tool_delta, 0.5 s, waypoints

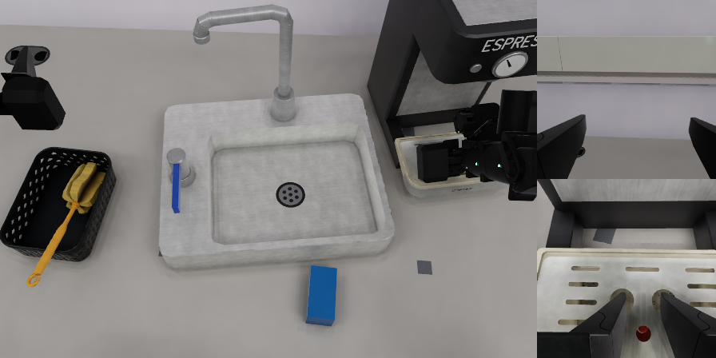R 324 661 454, -10 76 64, 99 0 14, 28. L -321 371 391, 1 1 100, 100 2 -1, 80. Camera 710, 0 85 52, 100 0 0

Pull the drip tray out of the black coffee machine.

R456499469500469501499 L500500500
